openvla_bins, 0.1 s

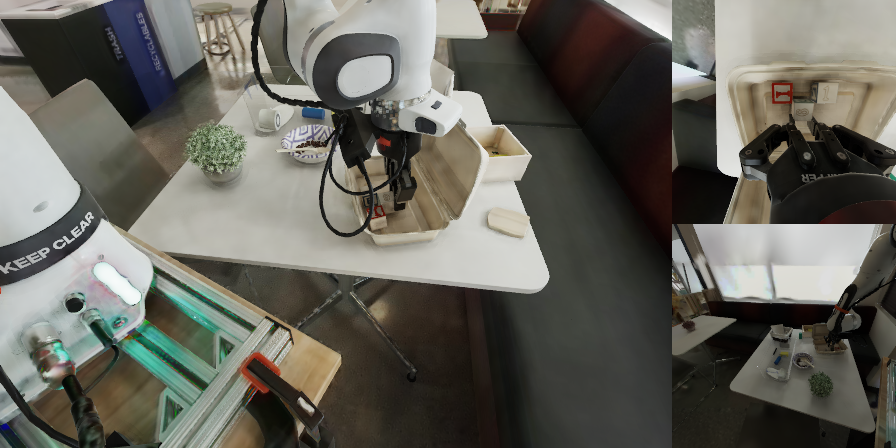R 118 -47 628, 12 70 70, -13 -69 71, 29. Camera 442, -2 -71 -70

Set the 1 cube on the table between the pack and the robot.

128 128 129 128 128 128 2
